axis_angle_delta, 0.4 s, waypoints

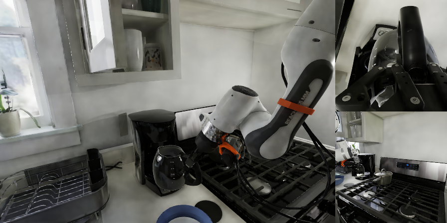R 501 329 150, 49 22 -84, -45 89 -3, 29. Camera 49 671 494, 84 -49 -22, -51 -86 -5

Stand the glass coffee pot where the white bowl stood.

position: -3.7 -0.4 2.3; rotation: 0.93 0.22 0.29 1.5; gripper: 0.1
